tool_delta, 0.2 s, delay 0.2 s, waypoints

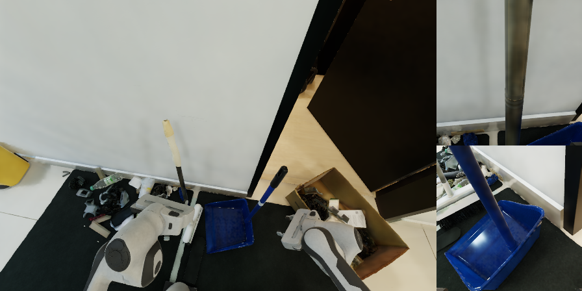R 290 880 138, -60 75 26, 64 27 72, 78. L -182 668 196, 20 72 66, 96 -2 -27, 78. Camera 1186, -1 83 55, 100 2 0

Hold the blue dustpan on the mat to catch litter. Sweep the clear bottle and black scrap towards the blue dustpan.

R527498535524518466501 L525500486495512501500
